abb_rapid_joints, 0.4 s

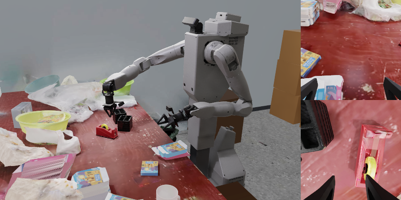R joints -67 -25 80 63 18 14 81, 699 -91 150, -6 4 -100, 63 78 -1, 41. L joints -31 3 2 -127 4 27 0, 444 243 168, 93 0 -36, 1 -100 1, 89. Camera 1049 1700 920, -32 -88 -34, -94 34 0
T_ROB_R: MoveAbsJ [-66.5,-25.1,79.6,62.5,18.1,14.2,81.1], vmax, fine, tool0;
T_ROB_R: g_MoveTo 40.9;
T_ROB_L: MoveAbsJ [-31.2,2.8,2.4,-126.9,4.2,27.0,-0.2], vmax, fine, tool0;
T_ROB_L: g_MoveTo 89.0;

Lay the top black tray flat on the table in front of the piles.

T_ROB_R: MoveAbsJ [-63.0,-38.0,78.1,73.5,2.3,26.2,87.4], vmax, fine, tool0;
T_ROB_R: g_MoveTo 27.6;
